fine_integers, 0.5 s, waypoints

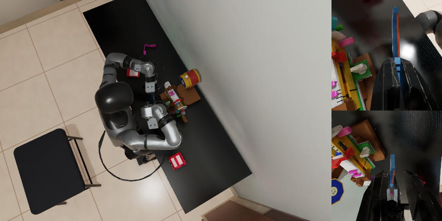R 167 -13 193, 23 27 -93, -93 35 -13, 21. L 197 52 151, -19 -73 -66, -93 35 -12, 6. Camera 87 -322 1257, 12 25 -96, 90 -44 0
16678,-1328,19270,-16122,22714,1258,2115,19746,5239,15131,13158,-20201,7337,602

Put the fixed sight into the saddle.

17615,-245,15463,-16113,22732,1275,2194,19747,5237,15133,13157,-20201,7338,0
